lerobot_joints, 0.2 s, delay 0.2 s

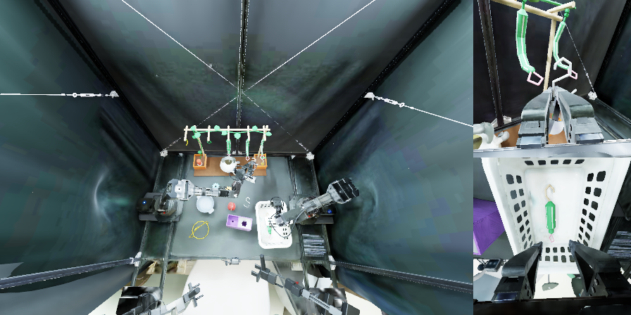R joints 23 -16 34 0 70 110, -110 -230 155, 0 1 -100, 7 -100 -1, 42. L joints 4 27 0 -69 -66 48, 228 -84 283, 88 -47 10, -48 -86 17, 3. Camera -217 19 1254, 44 -1 -90, 2 -100 2
{"right_j1.pos": 22.7, "right_j2.pos": -16.0, "right_j3.pos": 34.1, "right_j4.pos": -0.5, "right_j5.pos": 70.4, "right_j6.pos": 110.4, "right_grip.pos": 70, "left_j1.pos": 4.4, "left_j2.pos": 27.2, "left_j3.pos": -0.3, "left_j4.pos": -68.8, "left_j5.pos": -65.9, "left_j6.pos": 47.7, "left_grip.pos": 5}

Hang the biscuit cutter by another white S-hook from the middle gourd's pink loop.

{"right_j1.pos": 22.7, "right_j2.pos": -16.0, "right_j3.pos": 34.1, "right_j4.pos": -0.5, "right_j5.pos": 70.5, "right_j6.pos": 110.4, "right_grip.pos": 70, "left_j1.pos": 5.1, "left_j2.pos": 25.6, "left_j3.pos": 3.2, "left_j4.pos": -68.6, "left_j5.pos": -66.5, "left_j6.pos": 46.1, "left_grip.pos": 0}
